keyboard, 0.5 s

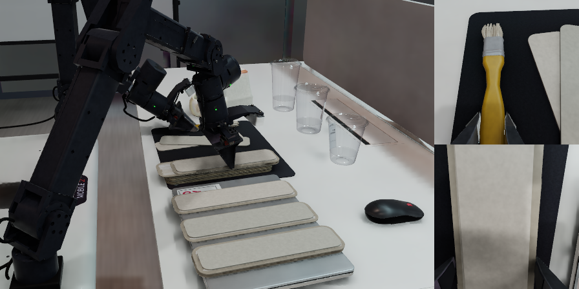R 18 437 930, 23 97 7, 30 -1 -95, 69. L -66 463 1179, 80 58 15, 18 0 -98, 22. Camera 475, 0 40 92, 100 0 0

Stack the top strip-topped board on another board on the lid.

R> x6 L> a5 r9 x22
